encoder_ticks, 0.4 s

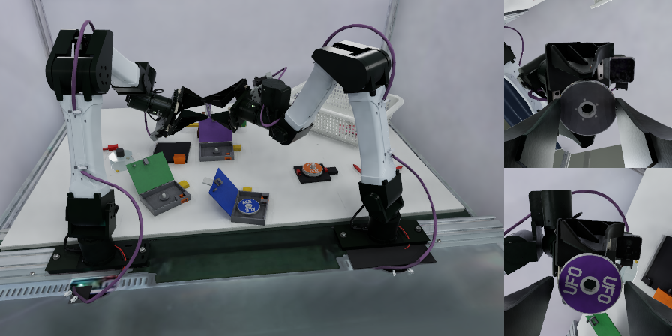R joints 39 110 47 68 -8 66, 363 58 177, 67 74 7, 34 -22 -91, 68. L joints -9 108 73 -26 62 -96, 369 80 162, 7 -90 -42, 93 -10 36, 55. Camera -575 52 607, 82 -9 -56, -11 -99 0
2495,3295,2580,2820,1952,2802,68,1942,3280,2877,1749,2749,951,55

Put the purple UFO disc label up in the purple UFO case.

2482,3290,2579,2818,1940,2802,69,1943,3283,2880,1745,2746,955,14
